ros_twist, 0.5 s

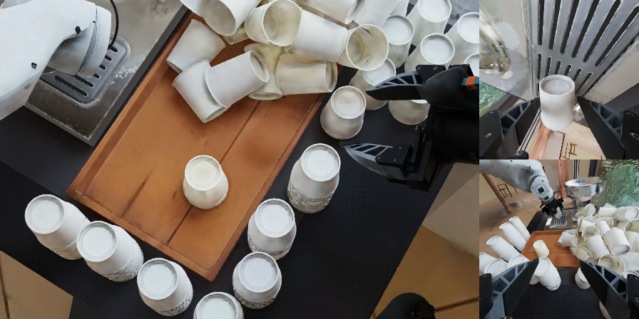R 429 -60 188, 12 81 -57, 96 -25 -15, 70. L 515 397 58, 29 46 -84, -96 10 -28, 61. Camera 143 28 959, 27 5 -96, 19 -98 0

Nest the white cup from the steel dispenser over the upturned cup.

right_twist: {linear: {x: 0.000, y: 0.000, z: 0.000}, angular: {x: 0.00, y: 0.00, z: 0.00}}
right_gripper: {position: 0.071}
left_twist: {linear: {x: 0.000, y: 0.000, z: 0.001}, angular: {x: 0.00, y: 0.00, z: 0.00}}
left_gripper: {position: 0.061}
